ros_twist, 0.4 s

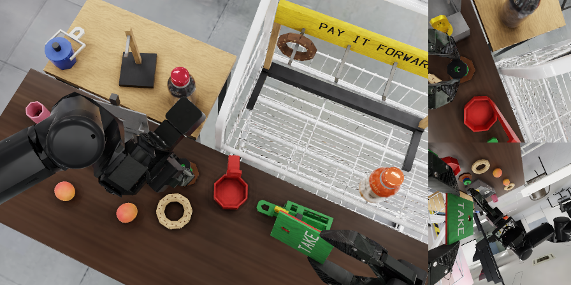R 306 -31 240, 11 99 -13, 41 7 91, 72. L 373 240 73, 31 -13 -94, -39 -92 -1, 31. Camera 190 89 985, 27 12 -96, 40 -92 0

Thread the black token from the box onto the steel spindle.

right_twist: {linear: {x: 0.000, y: 0.000, z: 0.000}, angular: {x: 0.00, y: 0.00, z: 0.00}}
right_gripper: {position: 0.058}
left_twist: {linear: {x: 0.001, y: -0.001, z: -0.007}, angular: {x: -0.01, y: -0.01, z: -0.02}}
left_gripper: {position: 0.018}
